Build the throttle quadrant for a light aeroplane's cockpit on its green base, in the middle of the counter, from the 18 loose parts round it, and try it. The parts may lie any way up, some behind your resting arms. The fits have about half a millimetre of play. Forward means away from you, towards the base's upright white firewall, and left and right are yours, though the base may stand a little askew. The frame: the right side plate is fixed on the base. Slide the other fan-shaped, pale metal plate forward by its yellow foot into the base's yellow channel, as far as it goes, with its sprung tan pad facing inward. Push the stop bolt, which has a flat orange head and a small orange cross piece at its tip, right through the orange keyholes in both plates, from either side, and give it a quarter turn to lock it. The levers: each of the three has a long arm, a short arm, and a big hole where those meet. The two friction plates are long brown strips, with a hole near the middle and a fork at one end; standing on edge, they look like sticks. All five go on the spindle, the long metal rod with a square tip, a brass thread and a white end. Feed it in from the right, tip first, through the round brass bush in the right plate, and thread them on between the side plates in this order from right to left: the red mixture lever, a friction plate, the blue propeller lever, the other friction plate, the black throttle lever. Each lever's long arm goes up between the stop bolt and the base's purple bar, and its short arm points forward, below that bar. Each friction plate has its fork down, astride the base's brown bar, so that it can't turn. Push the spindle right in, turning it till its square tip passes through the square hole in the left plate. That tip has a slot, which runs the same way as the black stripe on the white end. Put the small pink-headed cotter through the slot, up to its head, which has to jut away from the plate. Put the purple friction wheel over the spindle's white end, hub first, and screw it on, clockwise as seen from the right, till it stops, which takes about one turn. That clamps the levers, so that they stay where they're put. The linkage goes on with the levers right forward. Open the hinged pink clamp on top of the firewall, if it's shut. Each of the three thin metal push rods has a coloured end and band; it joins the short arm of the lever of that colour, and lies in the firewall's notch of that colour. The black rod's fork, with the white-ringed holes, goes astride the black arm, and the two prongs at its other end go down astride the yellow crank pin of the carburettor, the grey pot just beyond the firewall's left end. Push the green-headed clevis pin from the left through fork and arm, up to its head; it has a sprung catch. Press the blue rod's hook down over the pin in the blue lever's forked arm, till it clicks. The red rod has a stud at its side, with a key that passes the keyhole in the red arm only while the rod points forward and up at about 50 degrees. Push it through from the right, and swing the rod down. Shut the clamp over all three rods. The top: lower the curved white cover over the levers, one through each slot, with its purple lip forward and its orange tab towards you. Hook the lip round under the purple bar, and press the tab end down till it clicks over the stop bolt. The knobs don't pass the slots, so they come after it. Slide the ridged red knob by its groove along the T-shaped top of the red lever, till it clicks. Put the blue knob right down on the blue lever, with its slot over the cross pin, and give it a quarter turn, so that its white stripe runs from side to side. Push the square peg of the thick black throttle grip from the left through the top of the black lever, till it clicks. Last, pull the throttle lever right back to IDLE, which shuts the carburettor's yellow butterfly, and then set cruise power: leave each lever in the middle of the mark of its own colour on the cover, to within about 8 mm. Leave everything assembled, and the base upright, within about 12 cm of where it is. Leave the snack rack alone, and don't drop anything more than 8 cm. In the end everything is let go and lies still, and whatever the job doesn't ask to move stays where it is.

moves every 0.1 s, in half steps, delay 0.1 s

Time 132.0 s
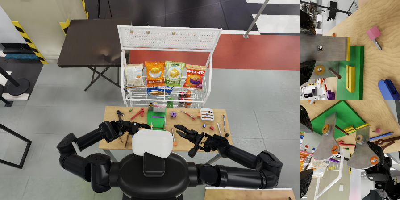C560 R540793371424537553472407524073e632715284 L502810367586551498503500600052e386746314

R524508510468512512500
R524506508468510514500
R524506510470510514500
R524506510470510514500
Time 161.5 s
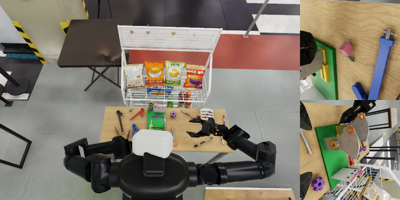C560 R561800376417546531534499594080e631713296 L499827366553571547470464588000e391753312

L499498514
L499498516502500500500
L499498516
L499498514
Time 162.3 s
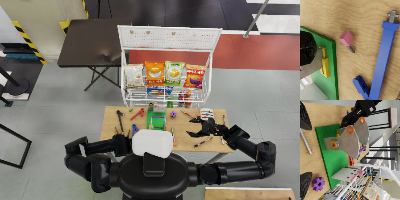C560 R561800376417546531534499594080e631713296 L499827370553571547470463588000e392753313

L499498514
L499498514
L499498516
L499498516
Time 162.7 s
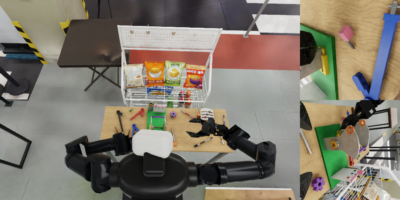C560 R561800376417546531534499594080e631713296 L499827372553571547470463588000e392753314

L499498516
L499498516
L499498514
L501498514
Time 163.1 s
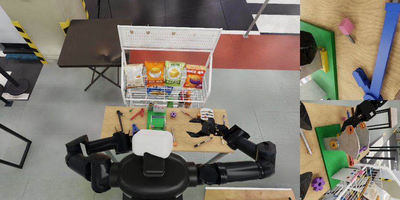C560 R561800376417546531534499594080e631713296 L500827375553571547470463588000e393753315

L501498516
L499498516
L500500500500500500500
L500500500
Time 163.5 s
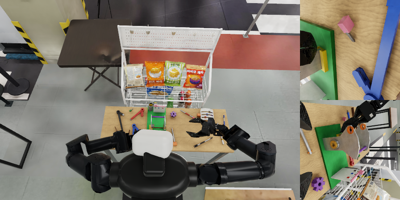C560 R561800376417546531534499594080e631714296 L500827375553571546471464589000e393753316

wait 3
R493516485500516500500 L489486484498500500500
R485530472498532498500 L477472464498498498500
R475538452494534501492 L476474468489490494500
R470530457498534502492 L482484479480484491500
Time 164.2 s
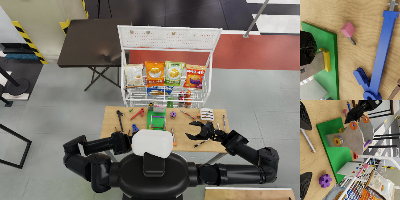C560 R560804373423547544549499587079e632714289 L497824371553571546469466589000e390751314

R474534456496534501489 L484484499478480490500
R473534454494534501492 L484488503475478488500
R474532456496534501492 L483490507473476489500
R473534452496534501494 L483492505473476487500
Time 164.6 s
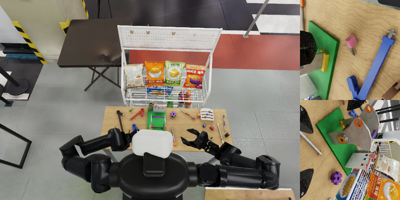C560 R556811366438548563571499570069e632716285 L495821370553575541454485587000e389751312

R471536453496534501492 L485490507473474487500
R471538451494534501494 L483492505472474489500
R472540448494532501492 L487490505473476487500
R472542448494532501494 L485490505473476487500
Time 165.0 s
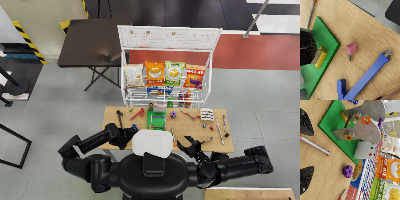C560 R552818359458549577588499548060e629721300 L492819371553577535438507578000e388751311

R475542454496534501492 L483492505473476487500
R476538456496534501494 L483492507473476489500
R476538456496534501492 L485494505473476489514
R474538458496536501494 L487490505473476487508
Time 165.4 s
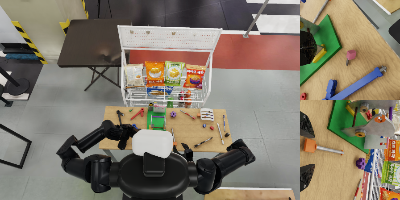C560 R548825351480550584597499523052e620737312 L489817372555579529427527563001e388751310

R483524475498520500500 L484490503473476487511
R490506492e506514466 L483492505473476487506
R504500501e519498462 L485492505471476487511
L485492505472474489509
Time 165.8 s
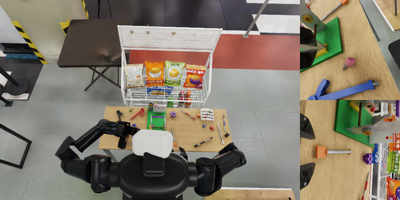C560 R546829346490551585599499512048e615748310 L486815373558578523422546542012e387750309

L485490505473474489513
L484492503473476487510
Re510498478 L482492503473476487513
Re511498473 L483492505473476487509
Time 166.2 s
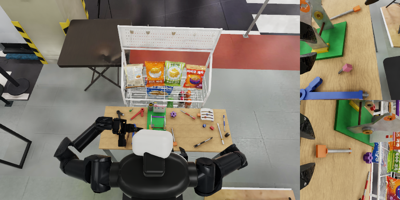C560 R546829346490551585599499512048e616748308 L484813374562577518421559517025e386749308

L484492503473476487513
L484492503473476489510
L486492503471476487513
Re507500482 L486492503471476487510
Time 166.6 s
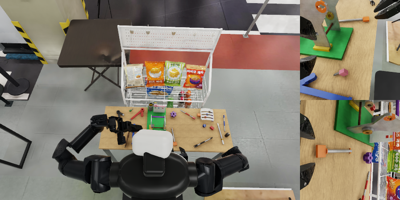C560 R546829346491551585599499511048e617748305 L481811375566574514427567491038e384748307

Re508500478 L482492503473476489513
L484490503473476487510
L484492503473476487513
L484492503473476489509
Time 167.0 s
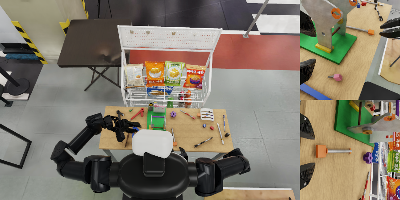C560 R546829346491551585599499511048e618748302 L478809376571569512439569462053e383747304

L486492503473476487513
L486490503473476487510e497502482
Re505500483 L484492503472476489513
Re507500480 L487490505473476487510
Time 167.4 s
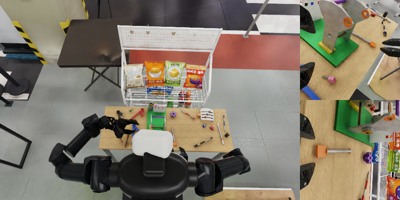C560 R546829346490551585599499512048e618748302 L475807377575565511452565441065e382747301

L486490503473476487513
L486490503473476487510
L488488502473478487507
L488488502473476487500
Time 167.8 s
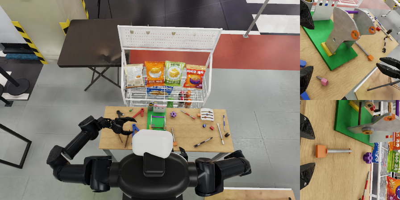C560 R546829346491551585599499511048e619748300 L472805378579560512470555422078e380746298

L486488503473476487500
L488490500473476487500
Re503500485 L488490502473476487500
Re505500483 L488488502473478487500
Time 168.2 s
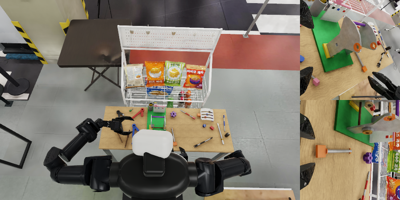C560 R546829346490551585599499512048e619748299 L469803378582555515490539409080e378743295

L487488505473476487500
L487488505473476487500
L488490502475478488500
L489490504478480490500
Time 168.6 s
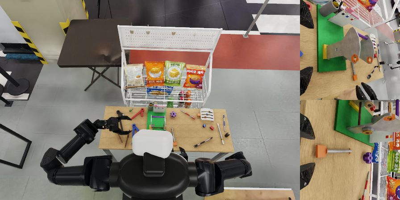C560 R546829346491551585599499511048e619748298 L467801379584550519510520403080e376740293

L492492501484486493500
L492492501484486493500
L490492502480482490500
L492492503484484491500
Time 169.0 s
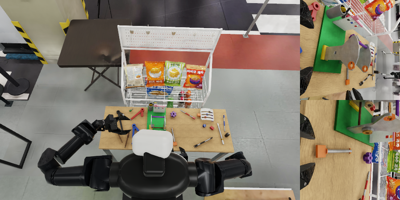C560 R546829346491551585599499511048e620748297 L465800380585548522523505403080e374737292

Re502500487 L496496501493494497500
Re502500487
hold
hold
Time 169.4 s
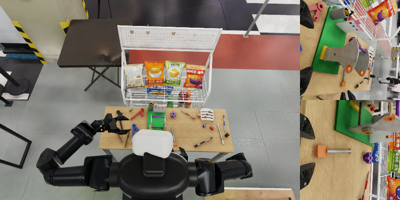C560 R546829346491551585599499511048e620748296 L464800380585547524527500404080e374736291

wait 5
R498508513
R498514523
R499512527
R500510522498500500500
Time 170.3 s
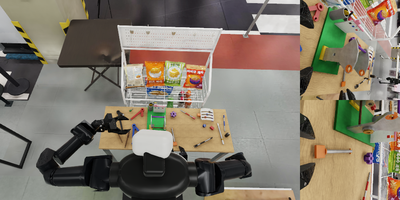C560 R545831349490552585599500511048e619748297 L464799380585547524527500404080e374736291

R499510518
R501506516
R501508514
R500506510
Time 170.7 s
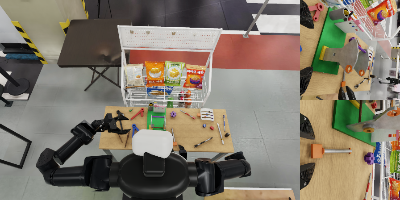C560 R545833352490553584599500512048e619748298 L464799380585547524527500404080e374736291

R500504512
R499506514
R498504513
R499502504
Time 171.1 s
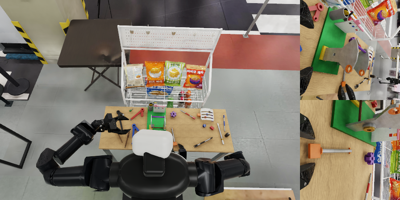C560 R545834354490553585599500512048e618749299 L464799380585547524527500404080e374736291

hold
R500502502500502500460
R500502502500502500460
R502502502500500500461
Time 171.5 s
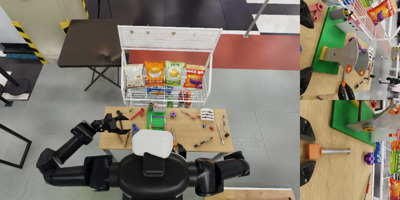C560 R545834354490552585599500511035e618749299 L464799380585547524527500404080e374736291

R502502502500500500471
R504502501500500500471
R504502499500500498471
hold
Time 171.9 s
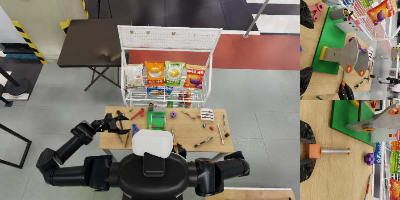C560 R545834354490552585599500512030e618749299 L464799380585547524527500404080e374736291

hold
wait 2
R502470500
R502440500
R499418494501492504490
